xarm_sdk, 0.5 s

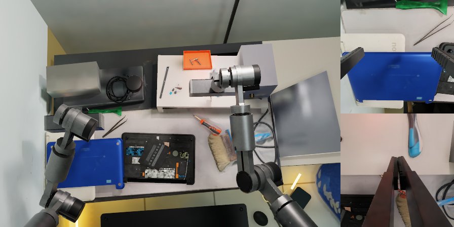R 536 -153 123, 18 -1 -98, -4 -100 0, 3. L 444 280 127, 11 5 -99, 0 -100 -5, 92. Camera 159 8 1310, 26 -1 -97, -7 -100 0
right.set_servo_cartesian([535.9, -153.2, 122.5, 179.8, -10.5, -2.4])
right.set_gripper_position(23)
left.set_servo_cartesian([443.8, 280.4, 127.4, -177.1, -6.5, -0.3])
left.set_gripper_position(850)

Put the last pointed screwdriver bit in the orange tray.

right.set_servo_cartesian([612.7, -142.7, 115.4, 174.1, -22.8, 20.8])
right.set_gripper_position(0)
left.set_servo_cartesian([442.8, 280.3, 125.2, -177.4, -7.1, 0.0])
